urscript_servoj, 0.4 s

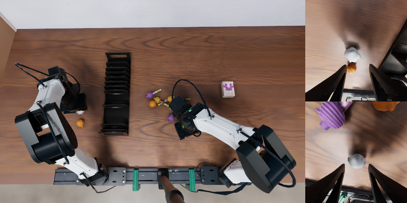R joints 40 93 47 -46 -1 18, 184 -103 38, -3 -2 -100, 35 -94 1, 49. L joints 24 107 67 -55 1 13, 283 368 64, -5 -2 -100, 17 -99 1, 50. Camera 19 36 899, 34 1 -94, 0 -100 -1
servoj([0.6897, 1.6218, 0.8139, -0.8029, -0.0093, 0.3212]) # right
rq_move(118) # right
servoj([0.4111, 1.8611, 1.1692, -0.9524, 0.0120, 0.2272]) # left
rq_move(117) # left

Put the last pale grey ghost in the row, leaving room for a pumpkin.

servoj([0.5212, 1.4081, 0.8960, -1.0306, -0.0041, 0.2416]) # right
rq_move(116) # right
servoj([0.0772, 1.5720, 1.1644, -1.1781, 0.0267, -0.1185]) # left
